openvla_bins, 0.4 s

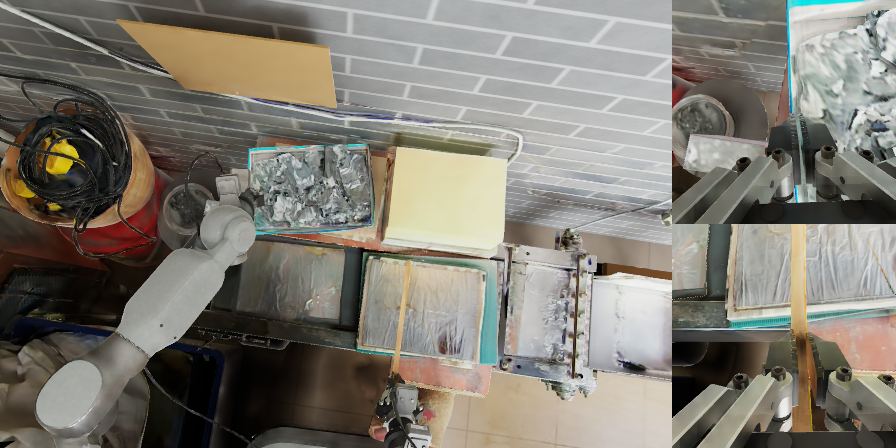R 128 329 1081, 3 -39 92, 99 14 3, 11. L -206 -80 1191, -3 -29 96, 100 -6 2, 2. Camera 1253, 0 -18 -98

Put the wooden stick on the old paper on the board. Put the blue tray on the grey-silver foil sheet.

108 115 128 131 134 100 0 120 142 125 128 129 134 0
